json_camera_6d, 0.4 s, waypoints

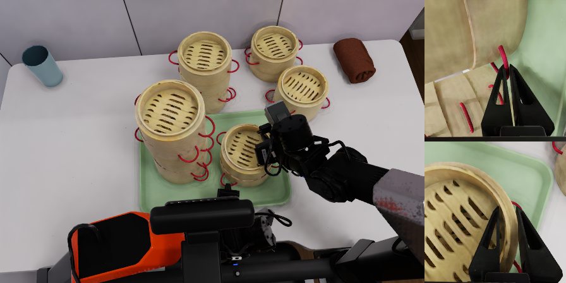R 133 -10 808, -30 -36 88, 91 -38 15, 15. L 32 113 822, 8 -59 80, -8 80 59, 4. Camera 832, -2 -41 -91
{"right": {"position": [0.133, -0.010, 0.808], "rotation": [-0.277, -0.854, -0.440, 0.914, -0.375, 0.153], "gripper": 0.015}, "left": {"position": [0.032, 0.113, 0.822], "rotation": [0.994, 0.107, -0.018, -0.076, 0.801, 0.594], "gripper": 0.004}}

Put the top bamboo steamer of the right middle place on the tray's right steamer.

{"right": {"position": [0.134, -0.013, 0.796], "rotation": [-0.277, -0.855, -0.437, 0.915, -0.375, 0.152], "gripper": 0.035}, "left": {"position": [0.032, 0.113, 0.822], "rotation": [0.994, 0.107, -0.018, -0.075, 0.801, 0.594], "gripper": 0.000}}
